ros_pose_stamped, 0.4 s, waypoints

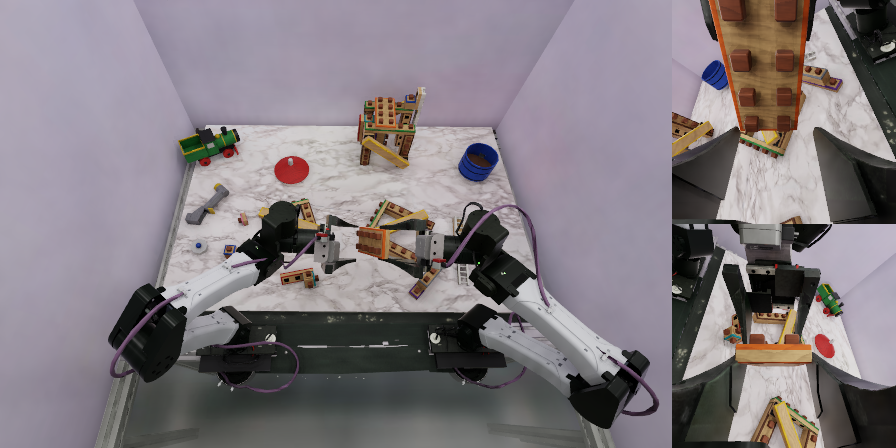R 154 -58 280, 11 99 -10, 85 -4 52, 63. L 190 6 210, 0 -99 -13, -87 7 -49, 77. Camera -161 69 939, 48 -3 -87, -1 -100 2
right_pose: {position: {x: 0.1545, y: -0.0578, z: 0.2797}, orientation: {x: -0.398, y: -0.626, z: -0.603, w: 0.292}}
right_gripper: {position: 0.0634}
left_pose: {position: {x: 0.1896, y: 0.0058, z: 0.2103}, orientation: {x: 0.375, y: -0.651, z: 0.570, w: 0.332}}
left_gripper: {position: 0.0766}

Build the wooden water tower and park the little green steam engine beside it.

right_pose: {position: {x: 0.1542, y: -0.0578, z: 0.2794}, orientation: {x: -0.398, y: -0.626, z: -0.603, w: 0.292}}
right_gripper: {position: 0.0221}
left_pose: {position: {x: 0.1940, y: 0.0034, z: 0.2188}, orientation: {x: 0.370, y: -0.644, z: 0.583, w: 0.330}}
left_gripper: {position: 0.0772}
